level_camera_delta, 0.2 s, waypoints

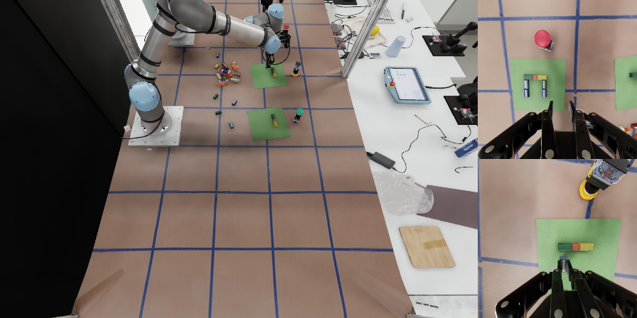R 172 989 1145, 0 100 0, 14 0 -99, 15. L 154 900 1404, 0 100 0, -2 0 -100, 35. Camera 1033, 0 88 47, 100 0 0

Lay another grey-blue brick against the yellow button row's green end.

R501499503500501500499 L499500500500500500499
